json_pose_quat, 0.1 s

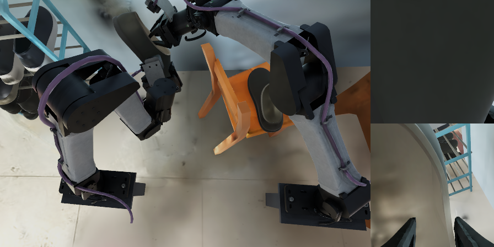R 422 176 562, -6 90 -44, 95 -8 -31, 35. L 370 151 477, 96 11 -27, 18 -96 22, 58. Camera 3 3 1079, 29 10 -95, 8 -99 -8
{"right": {"position": [0.422, 0.176, 0.562], "rotation": [0.447, -0.678, -0.508, -0.288], "gripper": 0.035}, "left": {"position": [0.370, 0.151, 0.477], "rotation": [0.035, 0.784, 0.140, 0.604], "gripper": 0.058}}

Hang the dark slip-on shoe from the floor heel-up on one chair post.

{"right": {"position": [0.430, 0.151, 0.571], "rotation": [0.435, -0.668, -0.520, -0.306], "gripper": 0.036}, "left": {"position": [0.367, 0.145, 0.477], "rotation": [0.039, 0.789, 0.126, 0.600], "gripper": 0.017}}
